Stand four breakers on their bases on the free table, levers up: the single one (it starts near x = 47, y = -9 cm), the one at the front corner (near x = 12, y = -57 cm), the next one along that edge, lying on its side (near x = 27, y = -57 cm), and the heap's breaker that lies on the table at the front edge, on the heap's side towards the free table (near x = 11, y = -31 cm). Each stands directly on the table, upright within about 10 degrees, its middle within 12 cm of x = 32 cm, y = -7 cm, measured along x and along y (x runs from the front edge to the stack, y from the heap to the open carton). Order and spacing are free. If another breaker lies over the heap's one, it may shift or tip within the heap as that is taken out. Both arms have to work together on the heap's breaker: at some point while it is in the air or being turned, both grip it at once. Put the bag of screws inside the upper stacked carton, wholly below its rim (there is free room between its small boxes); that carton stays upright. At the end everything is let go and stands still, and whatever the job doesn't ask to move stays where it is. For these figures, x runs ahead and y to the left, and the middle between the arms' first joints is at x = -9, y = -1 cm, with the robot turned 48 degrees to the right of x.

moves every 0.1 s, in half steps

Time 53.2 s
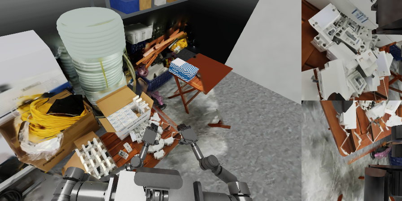C550 R572760371486597520478517404077e648747275 L511773378504597523495477597102e430757282

L536516492504550498500e441510518
L525522480498550498500
L518522475496550500500
L514520465494550500500
L509520457492548505500e428484557
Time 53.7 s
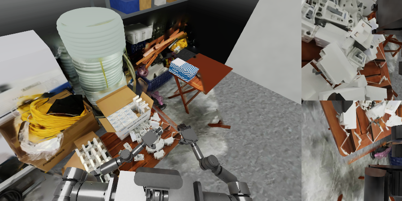C550 R572760371486597520478517404077e648747275 L517778371514598515539480590102e412756293

L511518449492548507500
L516516441490548507500
L520524443495548514500
L523530448499546518500
L522538464501542522500
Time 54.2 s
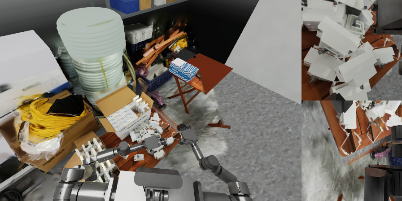C550 R572760371486597520478517404077e648747275 L522784357508600505572490569102e402748310

L518548477504538524500
L513546491505530520500e536474534
L510542497503522518500
L504522500503510510500
Le506502498
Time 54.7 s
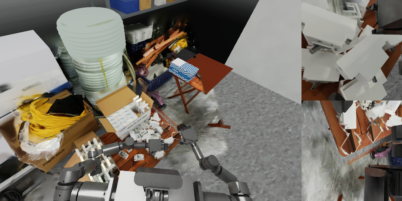C550 R572760371486597520478517404077e648747275 L525794354493599507587502550102e410740320

hold
hold
hold
hold
L506518498506504504500
